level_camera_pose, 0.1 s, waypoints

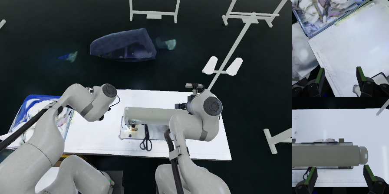R 247 798 450, 0 87 49, 100 1 0, 90. L -300 881 449, -47 87 13, 49 14 86, 66. Camera 1197, 2 84 54, 100 -2 0
R562700363500587549600501500090 L425720362453587513549514586066

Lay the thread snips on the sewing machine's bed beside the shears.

L401731367459591492518517597066
